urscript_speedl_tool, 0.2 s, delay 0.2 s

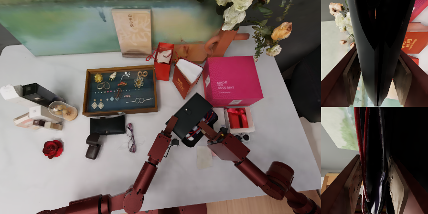R 144 497 99, -70 0 71, 0 100 0, 21. L 43 497 117, 46 -1 89, 0 100 1, 25. Camera 683, 0 95 33, 100 0 0

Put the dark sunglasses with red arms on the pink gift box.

speedl(in_tool([0.002, -0.004, -0.028, 0.00, 0.00, 0.00]), a=5) # right
rq_move(195) # right
speedl(in_tool([0.000, 0.000, 0.000, 0.00, 0.00, 0.00]), a=5) # left
rq_move(209) # left
